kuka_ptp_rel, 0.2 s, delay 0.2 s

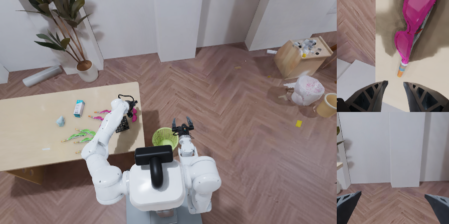R joints -109 -91 88 -101 0 0 0, 478 -179 75, 99 3 -13, 2 -100 -4, 85. L joints 41 -61 -38 -64 77 -34 -40, 639 172 70, 58 -16 -80, -20 92 -32, 27. Camera -193 -44 1326, 51 -3 -86, -10 -99 -2

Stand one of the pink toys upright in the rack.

L: PTP_REL {A1 -2.24, A2 -1.99, A3 4.17, A4 2.94, A5 4.90, A6 -1.50, A7 1.96}
